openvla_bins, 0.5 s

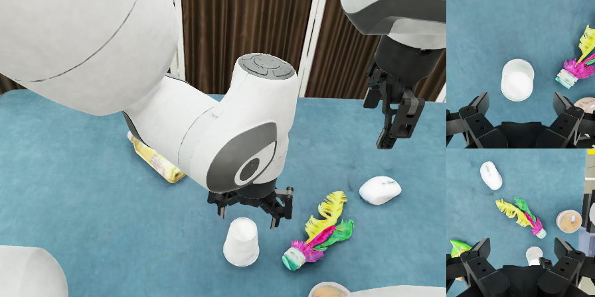R 238 -39 560, -1 68 73, -5 73 -68, 85. L 46 128 667, -2 70 72, 97 17 -14, 85. Camera 695, 2 -69 -72

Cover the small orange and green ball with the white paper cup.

128 128 128 128 128 128 255 123 141 146 127 128 128 255
